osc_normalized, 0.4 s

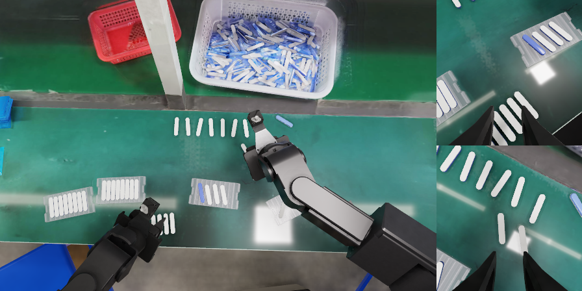R 564 -56 73, 40 13 -91, 32 -95 0, 28. L 439 192 66, 48 -41 -77, -65 -76 0, 28. Camera 354 59 896, 28 -3 -96, -10 -99 0

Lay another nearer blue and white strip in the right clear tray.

[0.082, 0.087, -0.080, 0.008, 0.015, 0.105, 0.43, 0.000, 0.000, 0.000, 0.000, 0.000, 0.000, 0.43]
